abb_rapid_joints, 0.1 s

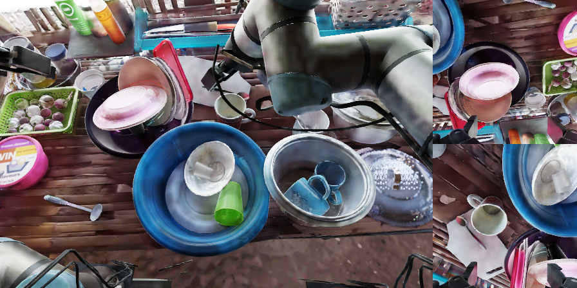R joints 103 -93 107 -126 -76 -28, 489 10 297, 29 32 -90, -70 71 3, 87. L joints 71 -126 113 -103 -82 -15, 377 359 415, 46 0 -89, 2 100 1, 88. Camera 66 -17 768, 46 6 -89, 8 -100 -3
T_ROB_R: MoveAbsJ [103.1,-92.8,107.0,-125.6,-76.0,-28.3], vmax, fine, tool0;
T_ROB_R: g_MoveTo 87.1;
T_ROB_L: MoveAbsJ [71.5,-125.7,112.7,-103.4,-81.7,-15.4], vmax, fine, tool0;
T_ROB_L: g_MoveTo 87.6;

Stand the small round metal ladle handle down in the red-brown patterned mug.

T_ROB_R: MoveAbsJ [115.0,-85.7,105.8,-132.1,-77.5,-25.8], vmax, fine, tool0;
